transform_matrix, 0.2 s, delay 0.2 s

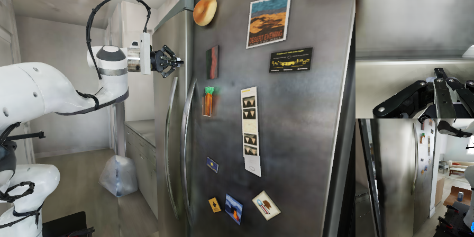R 586 -94 1530, 97 -24 1, 1 2 -100, 0. Camera 187 -719 1416, 51 84 -16, 85 -52 1
matrix: -0.241 0.014 0.971 0.586 -0.970 0.017 -0.241 -0.094 -0.020 -1.000 0.009 1.530; gripper: 0.000

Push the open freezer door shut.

matrix: -0.206 -0.001 0.979 0.606 -0.979 0.003 -0.206 -0.087 -0.003 -1.000 -0.001 1.519
